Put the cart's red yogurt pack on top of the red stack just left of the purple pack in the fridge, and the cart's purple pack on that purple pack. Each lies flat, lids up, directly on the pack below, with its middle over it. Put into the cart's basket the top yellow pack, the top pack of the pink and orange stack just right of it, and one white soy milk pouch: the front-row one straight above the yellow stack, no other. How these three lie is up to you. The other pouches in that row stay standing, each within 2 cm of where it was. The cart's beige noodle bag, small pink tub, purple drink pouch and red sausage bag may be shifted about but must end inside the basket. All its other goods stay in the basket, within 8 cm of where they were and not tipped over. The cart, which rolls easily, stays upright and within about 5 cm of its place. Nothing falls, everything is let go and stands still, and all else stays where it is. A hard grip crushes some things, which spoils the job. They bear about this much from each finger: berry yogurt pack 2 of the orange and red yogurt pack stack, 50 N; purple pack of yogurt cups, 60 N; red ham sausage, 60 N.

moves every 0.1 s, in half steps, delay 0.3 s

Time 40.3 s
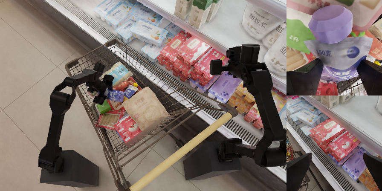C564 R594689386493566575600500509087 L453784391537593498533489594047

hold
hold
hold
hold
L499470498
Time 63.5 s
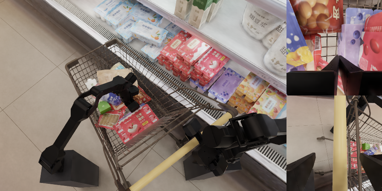C564 R540680286444583491443470577074 L483789375521597488557478421000

R489514497 L504530494
R491514497 L505530496
R490514495 L505530496
R490512495 L504528499
R495506497500498500492 L510516491
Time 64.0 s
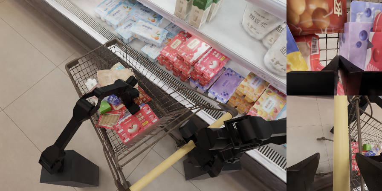C564 R537684286444583491444470577062 L484796374521597488557478421000

R497504499500500500492 L515506480
R500500500500500500485 L517500475
R500500500500500500485 L517502475
R499498498498498501485 L515502476
R502500493 L517502473
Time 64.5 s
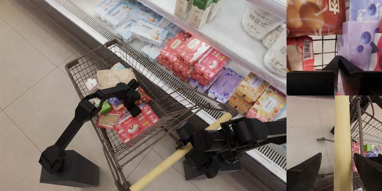C564 R536686285444582491444470577049 L486801372521597489558479421000

R501500497500500500489 L508492485498500501514
R503502495 L500480494498502501505
L496472501
L501468502
R501502497499498498495 L499472498497498499515
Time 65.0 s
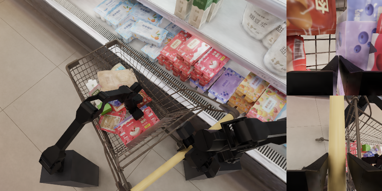C564 R535685286443582492444469577028 L489800368520597489558479421005

R501502497499498498495 L504472494497498497515
R501502497499498498495 L506472492494500496506
R500500500500500500506 L506470492494500496500
L507470489494500496500
L508470491494500496500
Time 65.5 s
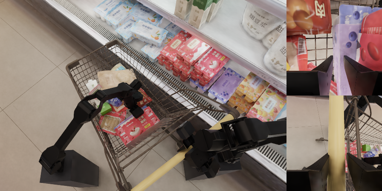C564 R536685286444582491444470577026 L490793368522597487557476421016

L507472489494500496500
L506476492
R500500500500500500490 L506476492495500497516
L505474490494500496516
R499500503 L507470489494500496506
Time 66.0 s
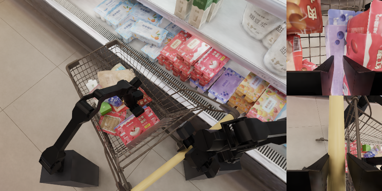C564 R536685286444582491444470577026 L491786365525595482556471423014

R499500503500500500504 L507472489494500496500
R499500503 L508472491494500496500
R497500503 L507470489492500496500
R497500503 L508470491494500496500
R497502503 L508474491495500497500
